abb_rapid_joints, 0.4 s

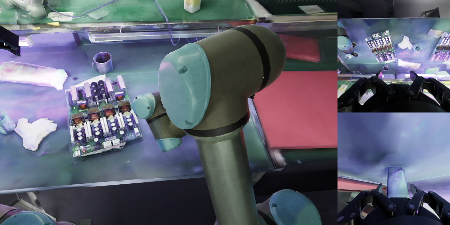R joints 115 -57 125 -187 -141 56, 520 -141 67, 60 -57 -56, 69 73 0, 88. L joints 72 -128 112 -104 -83 -14, 371 363 438, 50 -2 -87, 2 100 -1, 88. Camera -106 6 801, 59 -6 -80, -9 -100 1
T_ROB_R: MoveAbsJ [115.5,-56.7,125.4,-186.9,-141.3,56.1], vmax, fine, tool0;
T_ROB_R: g_MoveTo 87.6;
T_ROB_L: MoveAbsJ [72.2,-127.7,112.2,-104.3,-82.7,-14.1], vmax, fine, tool0;
T_ROB_L: g_MoveTo 87.6;

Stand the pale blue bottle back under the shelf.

T_ROB_R: MoveAbsJ [115.2,-55.9,125.5,-188.2,-141.0,55.9], vmax, fine, tool0;
T_ROB_R: g_MoveTo 83.6;
